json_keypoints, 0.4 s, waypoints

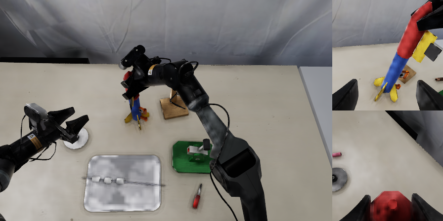R 464 73 276, 40 61 -68, 84 -54 0, 42. L 357 228 235, 72 -65 -26, -57 -76 33, 60. Camera -4 -3 926, 48 -5 -88, -2 -100 4
{"right": {"points": [416.3, -0.9, 358.0, 438.0, 89.6, 276.2, 489.9, 56.2, 276.3]}, "left": {"points": [271.0, 305.8, 265.9, 334.4, 197.6, 248.4, 379.8, 258.2, 221.9]}}

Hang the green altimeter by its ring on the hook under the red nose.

{"right": {"points": [419.5, -7.3, 355.8, 453.2, 73.7, 273.2, 470.6, 63.9, 273.2]}, "left": {"points": [270.9, 305.7, 265.6, 334.1, 197.5, 248.2, 379.7, 258.2, 221.8]}}
